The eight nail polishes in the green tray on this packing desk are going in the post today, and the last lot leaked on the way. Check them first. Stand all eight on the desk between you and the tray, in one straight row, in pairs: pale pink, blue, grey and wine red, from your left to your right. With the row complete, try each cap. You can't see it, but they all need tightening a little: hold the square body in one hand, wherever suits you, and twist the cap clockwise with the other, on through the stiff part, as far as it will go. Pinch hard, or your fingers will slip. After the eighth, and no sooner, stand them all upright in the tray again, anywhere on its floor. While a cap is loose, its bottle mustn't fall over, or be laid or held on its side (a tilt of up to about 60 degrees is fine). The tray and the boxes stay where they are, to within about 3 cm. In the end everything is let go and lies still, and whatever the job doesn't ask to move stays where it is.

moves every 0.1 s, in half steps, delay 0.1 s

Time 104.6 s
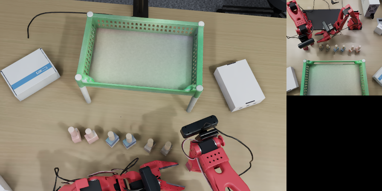C570 R533695279503600496490496401014 L526702272588534532468493595053

R489502548508432504490 L552494489500510497500
R492506533507460502490 L559500488500510500500
R497506520508486504490 L556504485498510501500
R500502513507494502490 L533500490500506500500
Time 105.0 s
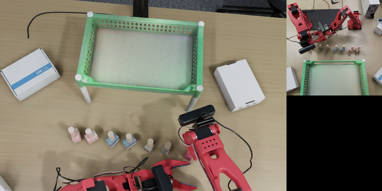C570 R531697286501600499529498404014 L537700272590532529471493596053

R500498507506498501490 L510500490
R499498506 L501506492
R500498507 L501506492
R499498506 L501506492
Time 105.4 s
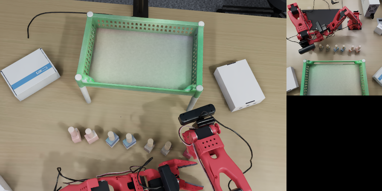C570 R531697287501600499529499404014 L538699272591531529472493596053

R499498506 L501506492
R501498504 L501502494
hold
hold
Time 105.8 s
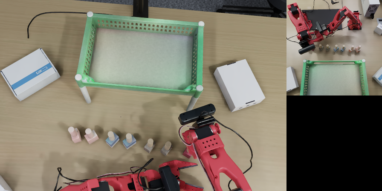C570 R531697287501600500530500405014 L538700271591532528473493596053

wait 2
R501500502501500502528
R500500500500500500528
R499498498500500500522
R500498500500500500506
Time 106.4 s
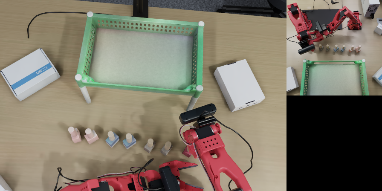C570 R531697287501600501530501405038 L538700271591532528473493596053

hold
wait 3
R501486492
R505472484
R505454484
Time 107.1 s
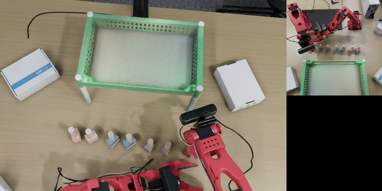C570 R532695286501600500530500405041 L538700270591532528473493596053

R503442488503500500500
R523456498510514503500
R546478498510530503500
R555494494503536500500
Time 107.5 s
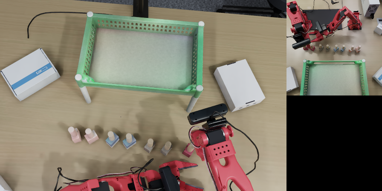C570 R535686285500600505523505403041 L538700270591532528473493596053

R552504493497536500500
R531504494497520500500
R506500495
hold
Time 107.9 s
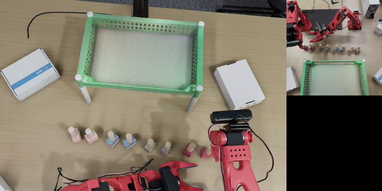C570 R544686284500600505505505400041 L538700270591532528473493596053

hold
hold
R500518500497502500500
R501534502494502499500
R502544509496500501500
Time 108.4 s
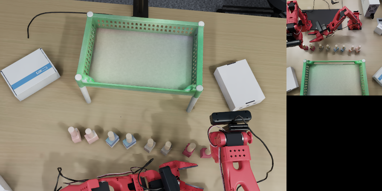C570 R544688284501600503505503400041 L538700270591532528473493596053

R501548512494500499500
R500534510
R502520509
R500508507500502500460
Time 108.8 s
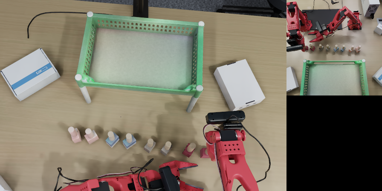C570 R544696286501600501505501400041 L538700270591532528473493596053

R501504502500502500460
R501502502500500500472
R500500503502500499486
R500500503502502499486
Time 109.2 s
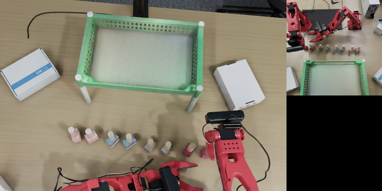C570 R544696286501600500505500400014 L538700270591532528473493596053

R501502502500502500486
R502488489500494500490
R504476475500486500490
R507486440500474500490
R510504413500466500490
R506518438497478500490 L515504504
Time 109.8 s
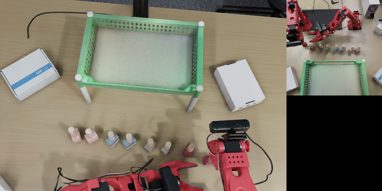C570 R545694278500600502519502402014 L538700270591532528473493596053

R502524479497494500490 L529510508
R501512494 L548508507500502500500
R500504497 L561510504
R500504497 L545504496502504496489
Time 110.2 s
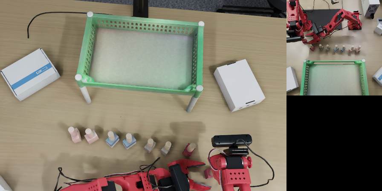C570 R545696272500600502525502403014 L545703272590534527474494596053

R500504497 L526498491502504496489
R500504497 L511498494502502499460
R500504497 L504498499502500499460
R500502497 L501498502500500500469
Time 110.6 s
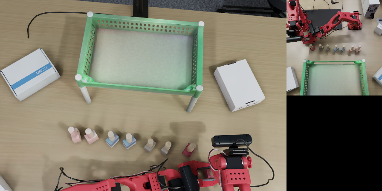C570 R545696273500600503525502403014 L550703270591532524477494597022

R499502496 L500498503500500500480
R500502497 L500498503502500499479
R500502497 L500498503500500500479
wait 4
R502502499500518500490
R502504499500536500490
R502504499500556500490
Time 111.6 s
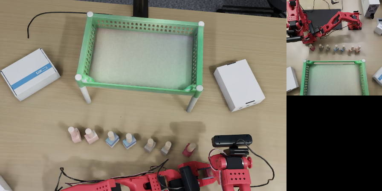C570 R545696273500600503513503401014 L550703270591533524477494597022

R502504499498572501490
R502504499498576501490
R500500500500500500490
R500500500500500500490
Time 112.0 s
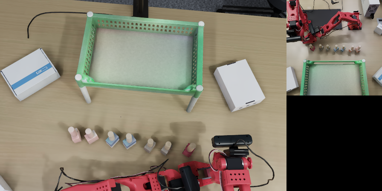C570 R546696273501600503476503403014 L550703270591533524477494597022

R500498500500524500490
R499498498500508500490
hold
hold
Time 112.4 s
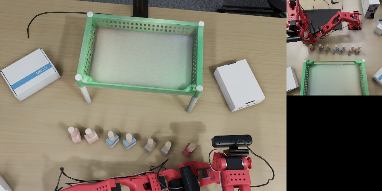C570 R546696273501600503472504404014 L550703270591533524477493597022

R500498500500534500490
R502498499500564500490
R502498499500572500490
R502498499501572502490
R500498500500540500490 L500500500500500500533
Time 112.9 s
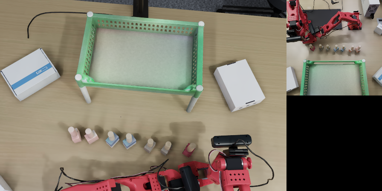C570 R547697272501600503428503431015 L550703270591533524477493597022

R500498503500508500490 L500500500500500500533
L500500500500500500527
L500500500500500500509
hold
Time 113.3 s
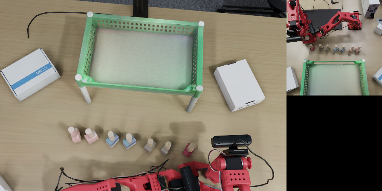C570 R547697272501600502425503433014 L550703270591533524477493597053

hold
hold
hold
L475496506500496500500
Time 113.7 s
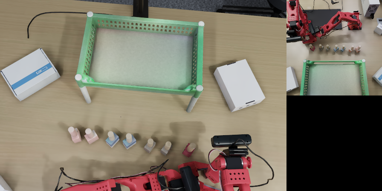C570 R547697272501600502425502433014 L550703270591533524477493597054

L451488514500492500500
R498486504500490500490 L440486510500492500500
R496474508500478500490 L440486503500494497500
R492480536504438499490 L466492498
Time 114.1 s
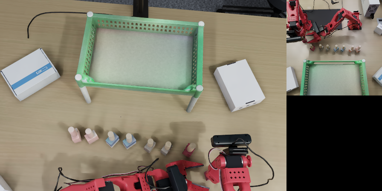C570 R547695272502600498429500430014 L539701270590533527474493596054

R489490558506404501490 L490498503
R486498565506400501490 L499494506
R486500565507404502490 L499494506
R491506542506442501490 L499494506
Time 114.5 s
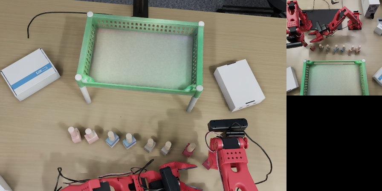C570 R545695281501600496486496401014 L538702270590534527474493596054

R494510522508480501490 L501494504
R497506512506492501490 L500496503
R499500506 L501496502
R498500504
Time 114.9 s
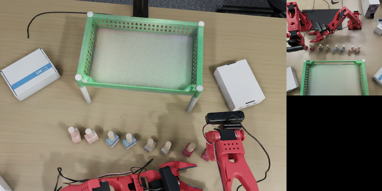C570 R544697285501600499503499400014 L538701270590533528473493596054

R498498504
R498498504
R498500504
hold
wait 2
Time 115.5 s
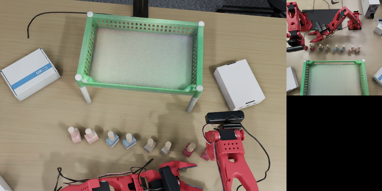C570 R544697286501600500503500400014 L538701270590533528473493596054

hold
R500500500503498500528 L482494503500498500500
R500500500500498500528 L465486506500494500500
R501486492500500500522 L449480508500492503500
R502470483500500500506 L438478507500490503500
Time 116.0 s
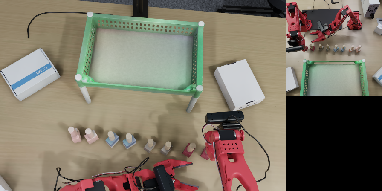C570 R544697285501600499504499400038 L533698272590532530471493595054

R501450484503500500500 L434478509500488503500
R502438489 L433480508498488504500
R490456497518470501500 L434478509498486501500
R478480504530440500500 L433482508498486504500
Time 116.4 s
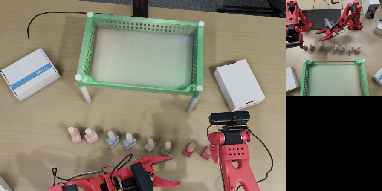C570 R543686283500600505514504401041 L518690274587530539461492592054

R471488504538424497500 L432484509496484505500
R468488504542414493500 L433482508496484505500
R465488504547412490500 L433482508496482505500
R465490504548414487500 L434482509497480502500
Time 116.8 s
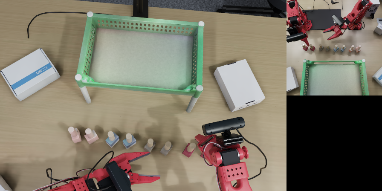C570 R535684283492594533571529435041 L504684277581531550450492586054

R465494504551418482500 L436484511495476506500
R462496503556420481500 L435484514493474508500
R461500504560424480500 L437486522490466510495
R461506504563430478500 L438488531487462512495
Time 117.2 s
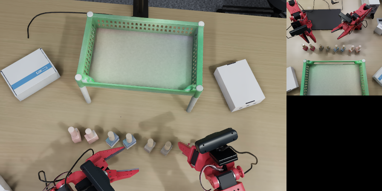C570 R527683284475576561596529503041 L490681281567538564433492574053

R460510503565436476495 L451494542498462501487
R460510503566442478495 L463504550510466490490
R471508502548462484500 L476510538508476494490
R483508500530478490500 L486510521502486499495
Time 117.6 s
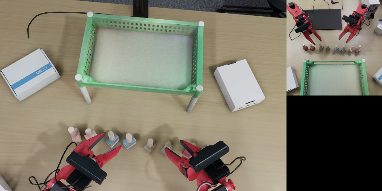C570 R520685284457552574588504548037 L482679289551533579418492557040

R493502500516490495500 L493508510500494500500
L498506501
L500506500
L500506500
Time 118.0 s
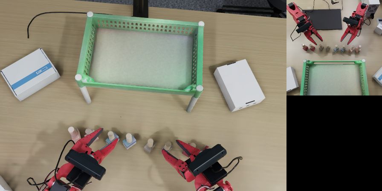C570 R519686284454547575584496554036 L480680291548531582415492553037

L500504500
L500504500
L500504500
hold
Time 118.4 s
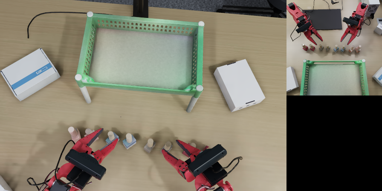C570 R519686284454546576584496554036 L480680291548532582415492553037

hold
R495516506 L505518504
R491534512 L510534510
R487550510497498500500 L517548510496504501500
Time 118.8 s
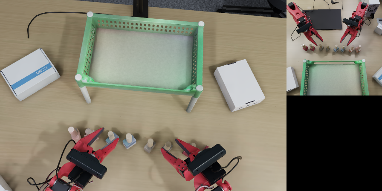C570 R518687285453544576584496554036 L481682292548531582415492553037

R483550510497496500500 L520552507497506500500
R488536504497496500500 L516536501497506502500
R492516499500496500500 L514518495497508502500
R493504498500496500463 L510502497502506499463
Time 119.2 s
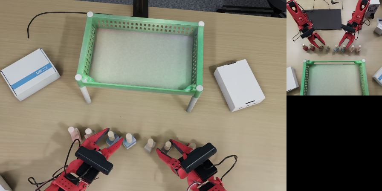C570 R516696286452546574583497556036 L483692294549535580416492554037

R496502498500498500463 L508498497502504499463
R497500500500498500477 L506496498502502499477
R498500501500500500487 L506496498500502500488
R498500501500500500487 L506496498500502500488
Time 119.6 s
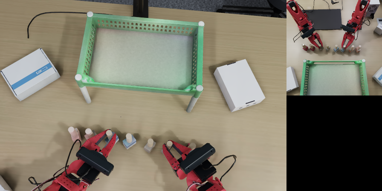C570 R515697286451546574582497557014 L484692294549535579417492555013

R498498501500500500487 L506496498502502499488
L504498499
hold
hold
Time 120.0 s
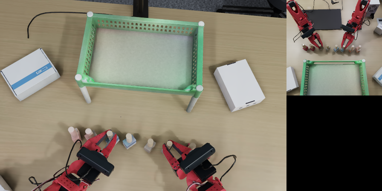C570 R515697286451546574582497557014 L484692294550535579417492556013

hold
R500480500 L501478502
R500460500 L501458502
R498428504 L501428502
R498406504 L501408502
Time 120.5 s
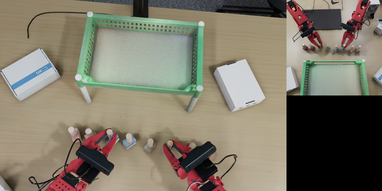C570 R515690286452550572582496557014 L484685293550538578418493557013

R498390504506500505490 L500394503
R501388504505502504490 L498392504
R506390525505510504490 L501394524503494498490
R512398549504518502490 L504402542502490499490
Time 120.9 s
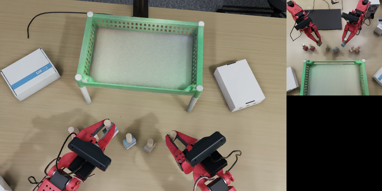C570 R515671287452547574582496557014 L485665294551535579418493557013

R517412570504522502490 L510412563502488499490
R518420581505524504490 L515420576503488498490
R522446593503524500490 L519450588500488500490
R524460599504524502490 L520466597502490499490
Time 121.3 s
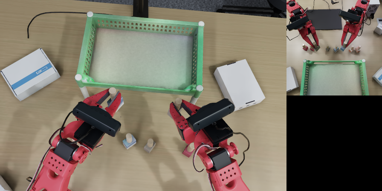C570 R517655303463547580590496544014 L489649308546535581415493552013

R523484598504520502490 L519488596502490499490
R521496592506518501490 L517502590503492498490
R520504577511514504490 L513506578514494495490
R519502566520512507490 L509506566523494490490
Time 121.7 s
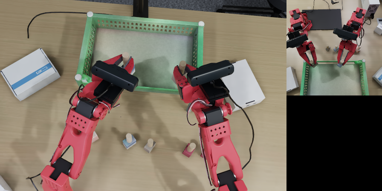C570 R520655325475547585595496531014 L496650329542535584412494547013

R515534554507508502490 L505536554511494494490
R514564542492508499490 L504566545495496504490
R511552524494504499490 L499560528489496506490
R508524511 L492532513495496504490
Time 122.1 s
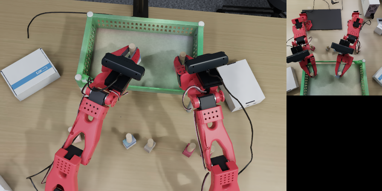C570 R521665334478547585596496527014 L498659337541533585411494546013

R507508502 L490506507
R508504501 L489502506
R508502501 L489504506
R507502502 L489502506
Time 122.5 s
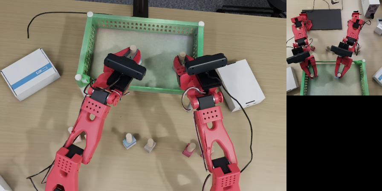C570 R521666334478545587596496527014 L499661338541534585411494546013

R507502502 L489502506
R508500501 L489504506
R506502501 L494504505
R503502500 L497502502
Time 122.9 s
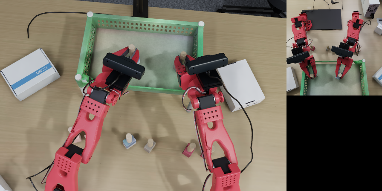C570 R522666334478545587596496526014 L498661338540534585411494545013

hold
hold
hold
R500502500498500501519 L500502500500500500520
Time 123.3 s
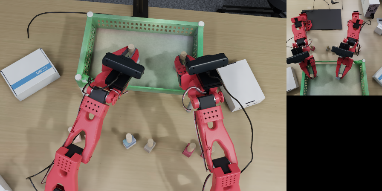C570 R522666334479545587596496526014 L497661339540534585411494545013

R500502500498500501519 L500502500498500501520
R502500499500500500515 L500502500498500501516
hold
L500506500
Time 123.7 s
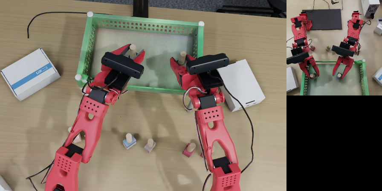C570 R523667334479546586597496526031 L497660339540532586411493544031

L500504500
L500506500
R504488499500502500500 L494492499502498499500
R510476497 L488478501506496495500
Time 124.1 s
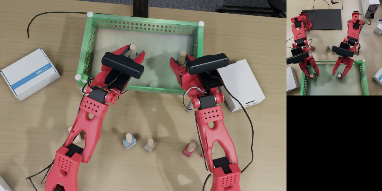C570 R523666334479546587597496525031 L497660339540533586411493544032

R514462485 L484460489508498497500
R514462475500502500500 L485448476
R492470449501494502500 L482464456
R489492456500492500500 L484490455
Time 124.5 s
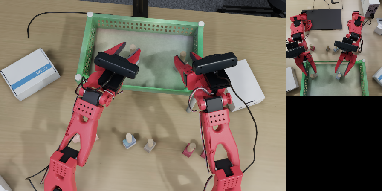C570 R525656328480543588597496524031 L493653334539531587410493543032

R478514441494488499500 L475504434
R466512411494480499500 L464504409
R464506395500476500500 L458502394
R465540406501476502500 L453536408494498502500
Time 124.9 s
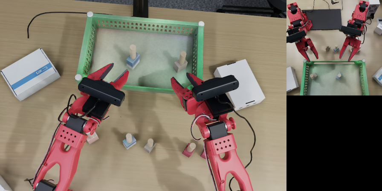C570 R521657314471544585594496534031 L487652319539530587410493543032

R464562415505474504500 L448560421491494504500
R464586425504474502500 L446580435486490505500
R465592436506474505500 L448586444486486505500
R467594440505476506500 L449590448485486506500
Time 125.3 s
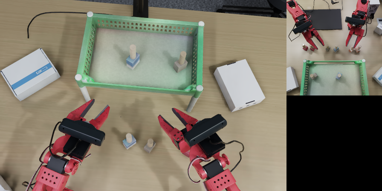C570 R513672295452536580585496553031 L474667301532538587407492537032

R468588441506474508500 L452586449486484505500
R478564457504480505505 L465562464488488504500
R488542471498488501505 L479540478488492504500
R494522485498494501500 L490516490494496502500
